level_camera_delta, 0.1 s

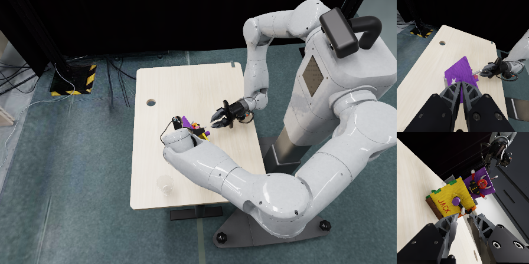R 58 978 619, -84 0 -54, -27 -87 41, 24. L -53 839 488, 1 76 65, 94 -23 25, 0. Camera 1071, 0 86 50, 100 0 0

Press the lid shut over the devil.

R500500500500500500501 L517506509494501510500
